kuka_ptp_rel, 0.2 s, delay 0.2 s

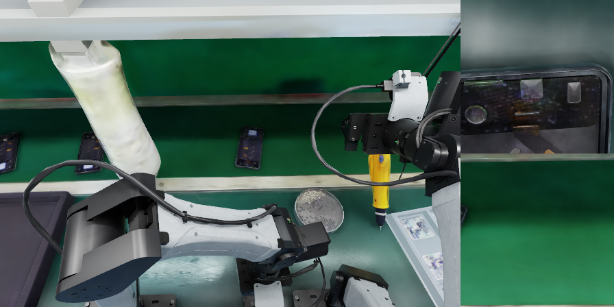R joints -18 51 64 -49 -15 -10, 271 -273 305, 83 1 -56, 0 -100 -1, 98. L joints -78 101 63 -56 7 97, 41 -53 39, -14 4 -99, -10 99 5, 0. Camera -84 13 677, 62 -2 -79, -3 -100 0

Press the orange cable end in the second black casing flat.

L: PTP_REL {A1 -0.75, A2 0.27, A3 0.21, A4 -0.08, A5 -0.79, A6 -0.52}
